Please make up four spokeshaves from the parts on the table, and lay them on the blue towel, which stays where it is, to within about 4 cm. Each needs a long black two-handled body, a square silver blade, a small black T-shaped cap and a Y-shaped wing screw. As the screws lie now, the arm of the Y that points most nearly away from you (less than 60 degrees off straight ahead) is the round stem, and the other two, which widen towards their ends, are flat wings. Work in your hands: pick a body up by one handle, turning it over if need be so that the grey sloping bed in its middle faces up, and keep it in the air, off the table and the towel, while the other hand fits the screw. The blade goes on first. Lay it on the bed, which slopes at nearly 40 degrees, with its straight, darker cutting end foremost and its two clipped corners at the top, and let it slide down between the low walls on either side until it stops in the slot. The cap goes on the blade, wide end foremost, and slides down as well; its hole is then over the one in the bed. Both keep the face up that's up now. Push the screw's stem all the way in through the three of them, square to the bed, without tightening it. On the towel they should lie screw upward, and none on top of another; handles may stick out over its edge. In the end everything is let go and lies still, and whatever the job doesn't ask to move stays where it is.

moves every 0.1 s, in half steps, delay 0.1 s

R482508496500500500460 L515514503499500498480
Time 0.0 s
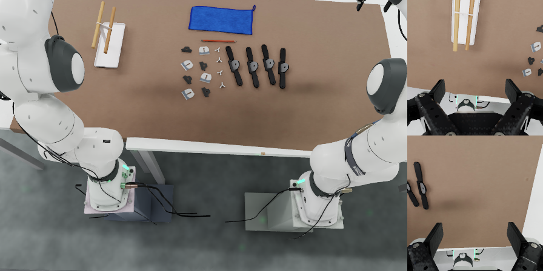C568 R649703447502600491600497492088e625644337 L412695450503598482599499511088e411645346

R467518492500500500460 L532528506500500496480
R444530486500498500460 L554548513500498491481
R426538482503498501469 L572562517501498488500
R418538479506498499484 L576566517501496488500
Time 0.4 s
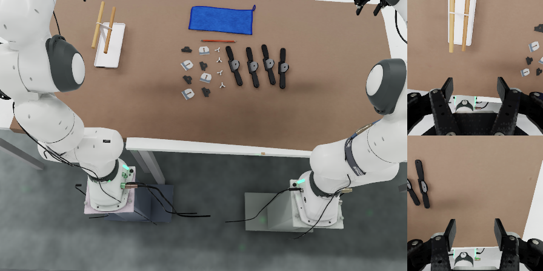C568 R643706447502599489600497494046e624643336 L417699451506598481599496510068e411645347

R414536472509498500494 L580568515498496487500
R414536468510498502500 L582568515500494487500
R414536463510496502500 L584568515500494487500
R434526468510498502500 L565550512501494488500
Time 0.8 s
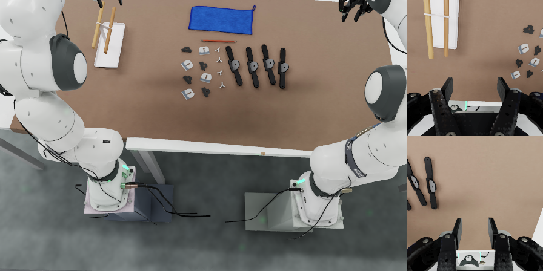C568 R631712445503600491600496497040e622643332 L428709454512597480599490511068e412645348

R433528469511498503500 L564550510501494488500
R429530471511498503500 L567552513500494487500
R419536469511496503500 L577560515499494485500
R432528472509498504500 L564550510499494489500
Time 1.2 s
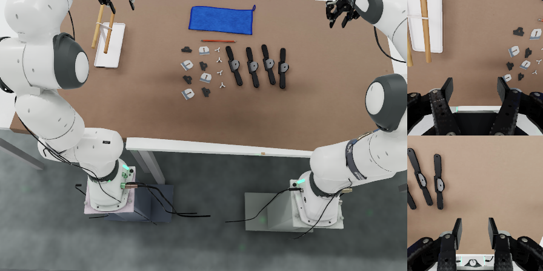C568 R622717443503600494600497500040e621642327 L436717456518596480598484512068e413646350

R431530470511498503500 L566552511501494488500
R429530471512496505500 L570554514500494487500
R419534469512496505500 L577560515501494484500
R434526473509498504500 L564548510500494487500
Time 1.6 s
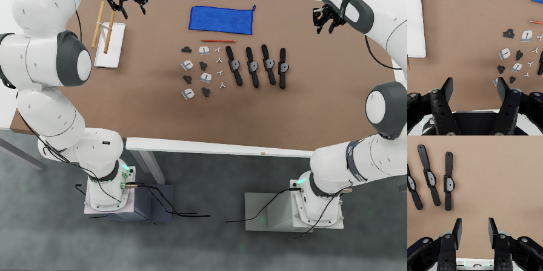C568 R612722441502600497600498503040e620642324 L445725458524595480597478513068e414647353

R432526472511498503500 L565552512498494487500
R429528471511496503500 L570552514500494487500
R420534471512496505500 L578558516499494485500
R434526473511498503500 L565548512500494487500
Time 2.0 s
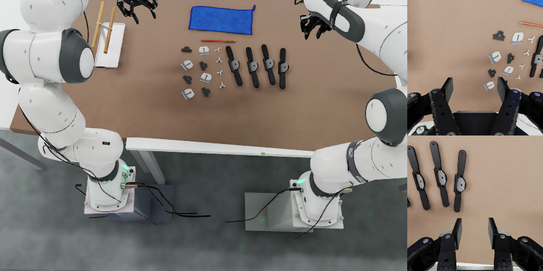C568 R604726439502600499600498506040e620642322 L453731459529593480595473514068e415648356

R434526471511496503500 L565552512500494487500
R432526472512496505500 L568554515500494487500
R422532470512496505500 L575558515499494485500
R437524474509498504500 L563548513500496487500
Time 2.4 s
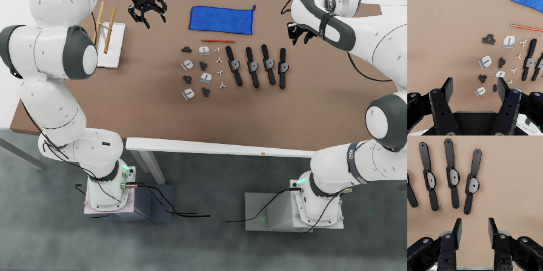C568 R592732436501600503599498510040e619642320 L463740461537591480593466517068e416650361

R436526472509498504500 L565550514500496487500
R432526472512496505500 L568554515502498486500
R423530472512496505500 L575558515501498484500
R439524473509496504500 L562548511501498488500
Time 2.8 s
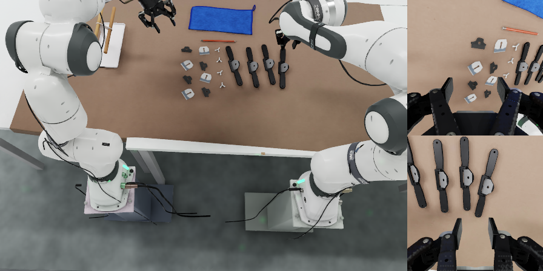C568 R582737434500600506599499514040e618642319 L472748463542588479590461519068e417652365

R436524472509496504500 L564552515501498488500
R433526474510496506500 L567552517502498486500
R424532474512496505500 L577558519503498483500
R439526477509498504500 L563546517503500487500
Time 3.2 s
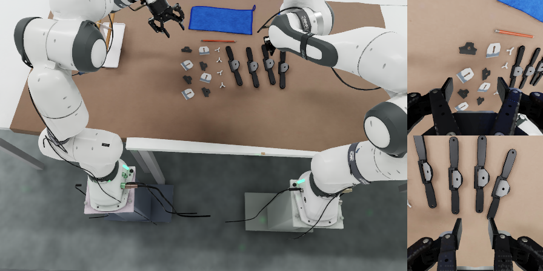C568 R573741431499600509598499518040e617642319 L481755465548586479588456520068e419655370

R435530477509498504500 L561548518501500488500
R429534480509498504500 L565546521503500487500
R419540478509496504500 L571548524503498487500
R413550479509496504500 L565544523503498489500
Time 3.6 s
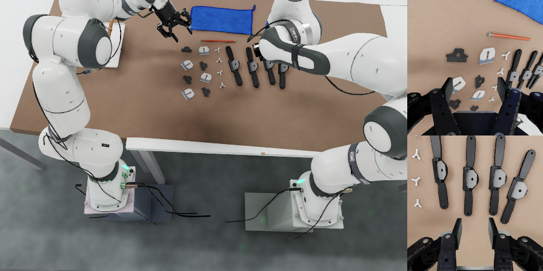C568 R563745428498599513598499521040e615642319 L489763466552583479585452521068e421658375

R413556484508494503500 L558538522502500490500
R419558487508494503500 L548528520503500492500
R444544495505496502500 L534516518503500492500
R458544501505498502500 L524506517504500494500
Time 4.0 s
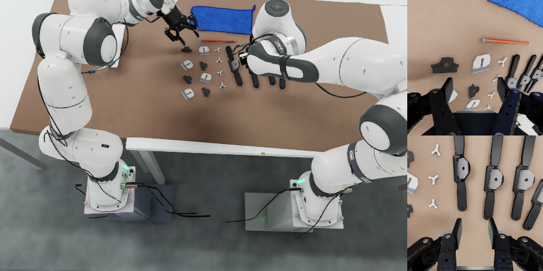C568 R551753425495599515597501524040e613642322 L495769467554582479584450521068e423661379

R469542505506498499500 L518500513
R471544506506498499500 L515498512
R472542503506498499500 L514498511
R474538502507498501500 L515498508
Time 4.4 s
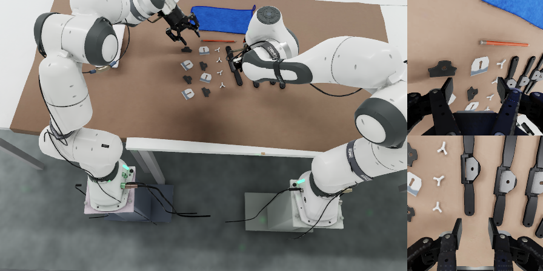C568 R547758425495599516597500526040e611643327 L495769468554581479584449521068e423662380

R481526503 L513500507
R486522503 L509502504
R490520503 L505502504
R493520504
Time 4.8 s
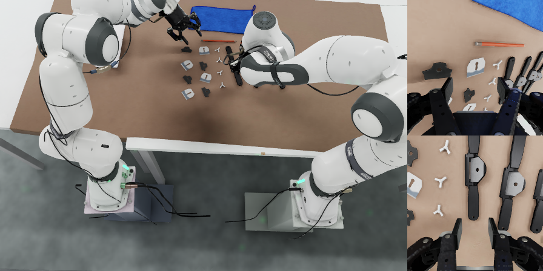C568 R545762425495598517596500526040e610643330 L497769468556581480583448520068e423662380

R493522504
R493524504
R493520504
R493514504
